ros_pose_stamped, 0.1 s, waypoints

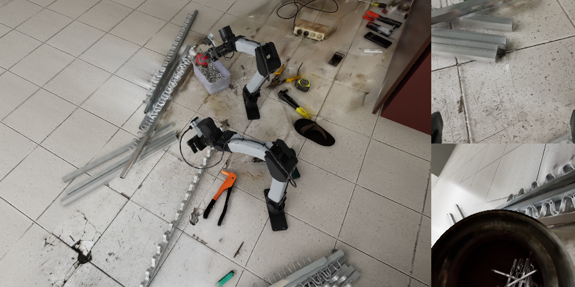R 259 -487 211, 93 15 -33, -14 -70 -70, 73. L 331 -21 165, 47 -59 -65, -78 -63 0, 98. Camera 325 724 1282, -6 -53 -85, -99 11 0
right_pose: {position: {x: 0.2586, y: -0.4870, z: 0.2114}, orientation: {x: -0.769, y: 0.272, z: -0.508, w: 0.276}}
right_gripper: {position: 0.0726}
left_pose: {position: {x: 0.3305, y: -0.0214, z: 0.1645}, orientation: {x: 0.821, y: -0.391, z: 0.374, w: 0.180}}
left_gripper: {position: 0.0978}

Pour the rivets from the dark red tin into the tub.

right_pose: {position: {x: 0.2471, y: -0.4997, z: 0.2194}, orientation: {x: -0.734, y: 0.301, z: -0.509, w: 0.334}}
right_gripper: {position: 0.0674}
left_pose: {position: {x: 0.3304, y: -0.0214, z: 0.1645}, orientation: {x: 0.822, y: -0.391, z: 0.375, w: 0.179}}
left_gripper: {position: 0.0982}
